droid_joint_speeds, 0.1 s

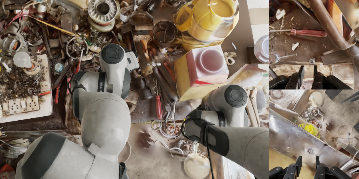R joints 19 9 -1 -153 9 165 142, 415 -179 62, 5 5 -100, -73 68 0, 32. L joints -72 24 53 -141 -35 151 20, 456 197 65, 2 5 -100, -19 -98 -5, 24. Camera 187 60 1212, 21 4 -98, 20 -98 0

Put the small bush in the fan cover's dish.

[0.00, 0.00, 0.00, 0.00, 0.00, 0.00, 0.00, 0.64, -0.05, 0.03, 0.05, 0.01, -0.05, -0.03, 0.00, 0.73]
